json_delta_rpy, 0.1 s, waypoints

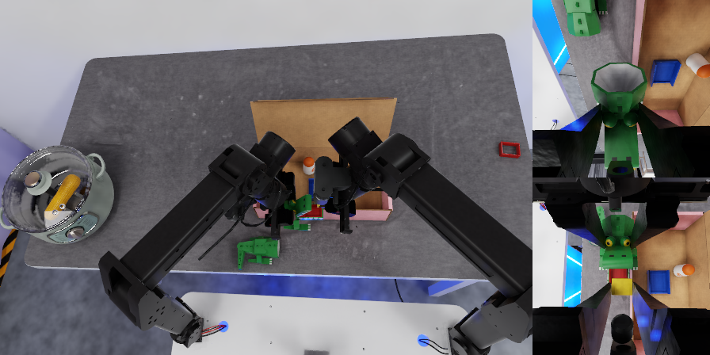R 254 -12 211, 1 48 -88, 100 -2 -1, 23. L 249 56 171, -1 -34 -94, 100 -1 0, 38. Camera -13 2 944, 40 14 -91, 4 -99 -13

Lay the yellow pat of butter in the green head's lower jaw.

{"right": {"position": {"x": -1.1, "y": 0.3, "z": 1.8}, "rotation": {"roll": 0.7, "pitch": 0.1, "yaw": 0.5}, "grip": 0.00}, "left": {"position": {"x": -0.9, "y": 0.4, "z": -0.3}, "rotation": {"roll": 0.4, "pitch": 0.5, "yaw": 0.3}, "grip": 0.00}}
